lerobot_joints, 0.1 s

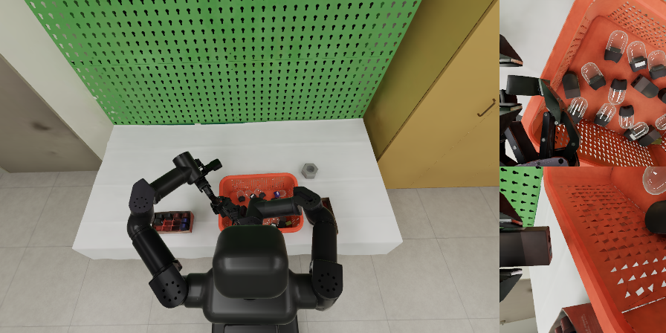R joints -78 -11 110 -96 82 -5 39, 449 190 183, 57 61 -56, -73 68 0, 40. L joints -99 41 -111 -83 60 62 -60, 468 211 218, -25 -34 -91, -80 -45 39, 38. Camera -89 -21 1403, 53 3 -85, 1 -100 -2
{"right_j1.pos": -78.1, "right_j2.pos": -11.1, "right_j3.pos": 110.0, "right_j4.pos": -96.4, "right_j5.pos": 82.5, "right_j6.pos": -5.3, "right_j7.pos": 39.4, "right_grip.pos": 38, "left_j1.pos": -98.7, "left_j2.pos": 40.6, "left_j3.pos": -111.3, "left_j4.pos": -82.6, "left_j5.pos": 60.2, "left_j6.pos": 61.6, "left_j7.pos": -59.9, "left_grip.pos": 36}

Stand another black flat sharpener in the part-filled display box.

{"right_j1.pos": -78.0, "right_j2.pos": -11.1, "right_j3.pos": 110.0, "right_j4.pos": -96.4, "right_j5.pos": 82.5, "right_j6.pos": -5.3, "right_j7.pos": 39.4, "right_grip.pos": 0, "left_j1.pos": -98.2, "left_j2.pos": 41.8, "left_j3.pos": -112.0, "left_j4.pos": -84.1, "left_j5.pos": 58.8, "left_j6.pos": 58.4, "left_j7.pos": -60.4, "left_grip.pos": 36}
